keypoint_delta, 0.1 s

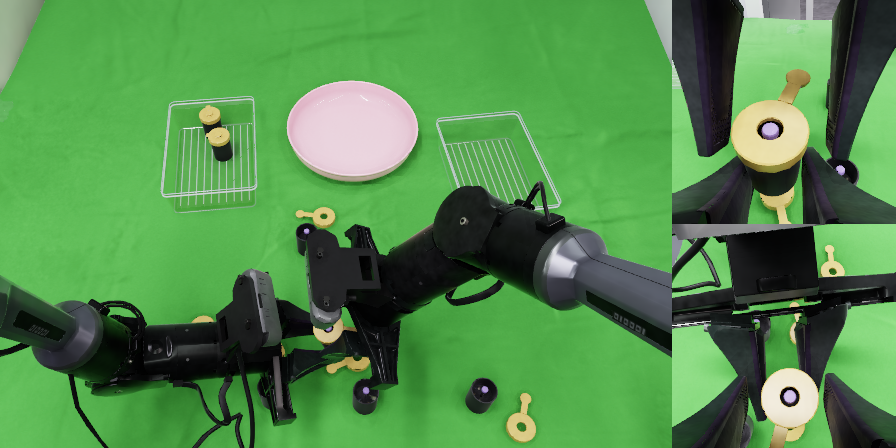R -10 561 261, -58 81 -1, -13 -8 99, 45. L -4 596 265, 92 32 24, 23 7 -97, 27. Camera 688, 0 82 57, 100 0 0

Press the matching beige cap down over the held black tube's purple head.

R501496500502500495500498509 L499501500495504514501506487
